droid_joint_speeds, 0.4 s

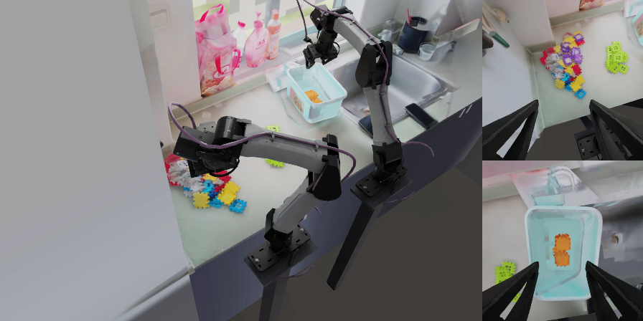R joints -12 130 133 -77 0 0, 484 -334 190, 25 -6 -97, -21 -98 0, 67. L joints 47 68 79 -82 33 59, 219 328 297, 58 -18 -79, -30 -95 0, 72. Camera -376 655 1093, 52 -38 -76, -58 -81 1

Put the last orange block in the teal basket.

[0.00, 0.00, 0.00, -0.01, 0.00, 0.00, 0.25, 0.00, 0.00, 0.00, 0.00, 0.00, 0.00, 0.20]
